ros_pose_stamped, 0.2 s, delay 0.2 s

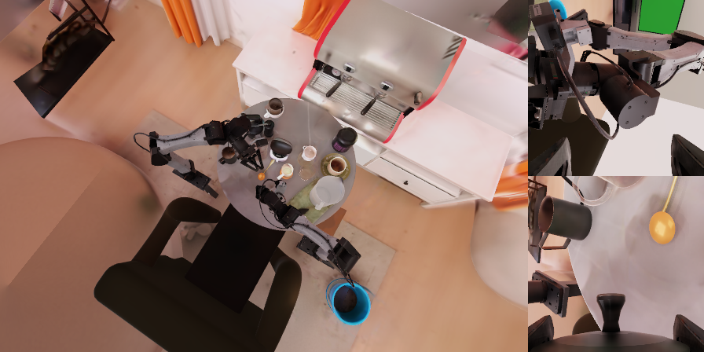R 108 -5 150, 33 70 -63, 16 -70 -69, 74. L 148 44 342, -30 -89 -34, 6 -37 93, 62. Camera -78 -115 1263, 22 13 -97, 51 -86 0
right_pose: {position: {x: 0.1076, y: -0.0047, z: 0.1496}, orientation: {x: -0.904, y: -0.008, z: -0.185, w: 0.385}}
right_gripper: {position: 0.0741}
left_pose: {position: {x: 0.1483, y: 0.0444, z: 0.3415}, orientation: {x: 0.815, y: -0.062, z: -0.139, w: 0.560}}
left_gripper: {position: 0.0618}

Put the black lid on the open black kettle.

right_pose: {position: {x: 0.1218, y: -0.0281, z: 0.1856}, orientation: {x: -0.845, y: -0.089, z: -0.267, w: 0.455}}
right_gripper: {position: 0.0696}
left_pose: {position: {x: 0.1780, y: 0.0292, z: 0.3099}, orientation: {x: 0.816, y: -0.153, z: -0.177, w: 0.528}}
left_gripper: {position: 0.0567}
